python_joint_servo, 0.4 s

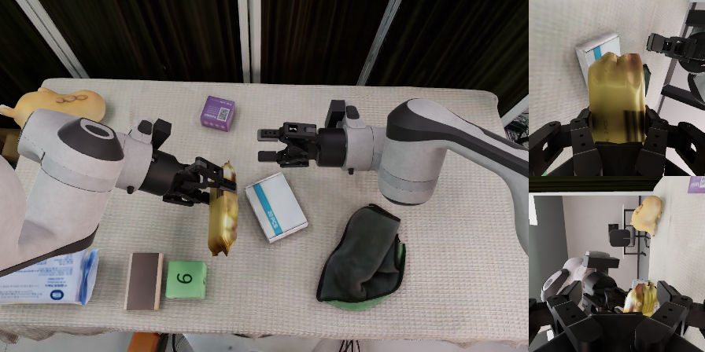R joints -61 79 70 -122 27 139 -80, 526 27 168, -7 100 -1, -1 -1 -100, 85. L joints 4 9 -3 -142 -68 120 -4, 435 95 139, -2 -81 -59, 23 -58 78, 50. Camera 204 0 843, 36 2 -93, 9 -100 1
right.servo_j([-1.071, 1.379, 1.224, -2.127, 0.473, 2.424, -1.396])
right.gripper.move(0.085)
left.servo_j([0.072, 0.148, -0.048, -2.478, -1.183, 2.092, -0.072])
left.gripper.move(0.050)

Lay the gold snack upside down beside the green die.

right.servo_j([-1.080, 1.373, 1.221, -2.127, 0.468, 2.414, -1.397])
left.servo_j([-0.008, 0.059, -0.098, -2.576, -1.097, 2.282, -0.243])
left.gripper.move(0.011)
